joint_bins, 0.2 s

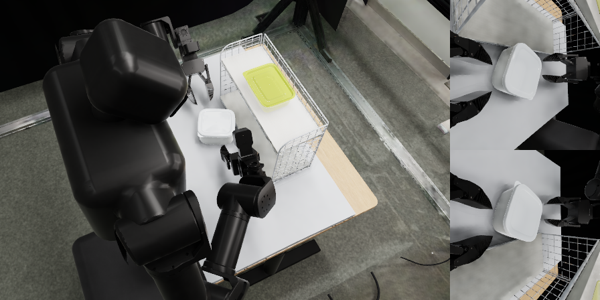R joints -5 -21 42 -116 11 38 50, 308 102 53, 9 81 -57, 99 -11 0, 47. L joints 7 48 3 -79 12 -24 -91, 294 316 54, -7 -82 -57, -100 9 -1, 46. Camera 14 -466 1116, 22 46 -86, 91 -42 0

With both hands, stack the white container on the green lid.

126 133 132 137 130 125 125 122 128 127 123 126 125 129 134 121
